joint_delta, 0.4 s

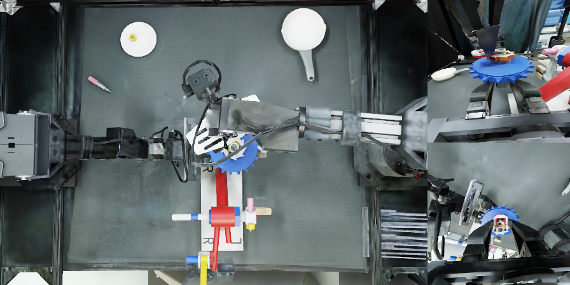R joints -6 17 -15 1 87 55, 36 -25 183, 0 -1 -100, 49 -87 0, 33. L joints 1 26 44 0 -72 0, 6 -35 105, 0 -100 1, -100 0 0, 28. Camera -21 -3 832, 6 1 -100, 0 -100 -1

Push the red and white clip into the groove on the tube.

R501491515496498610496 L500500500500501500472
